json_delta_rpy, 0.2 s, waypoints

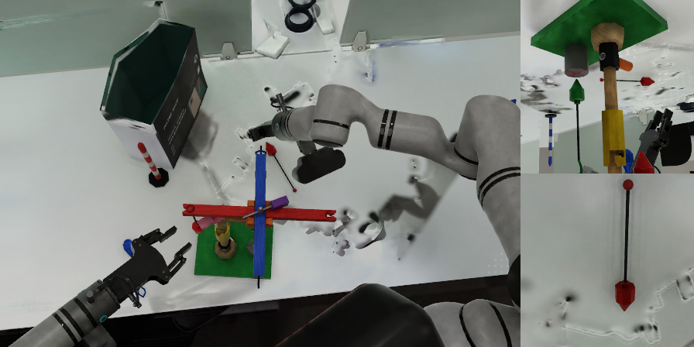R 497 -210 99, 50 5 -86, 10 99 12, 34. L 357 64 210, 17 -94 -30, 98 16 6, 34. Camera 124 49 1017, 30 -20 -93, -57 -82 0

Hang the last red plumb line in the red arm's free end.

{"right": {"position": {"x": 0.1, "y": -6.8, "z": -10.9}, "rotation": {"roll": -3.0, "pitch": 0.3, "yaw": 0.0}, "grip": 0.54}, "left": {"position": {"x": 0.2, "y": 0.0, "z": -0.1}, "rotation": {"roll": 0.1, "pitch": 0.0, "yaw": 0.1}, "grip": 0.54}}
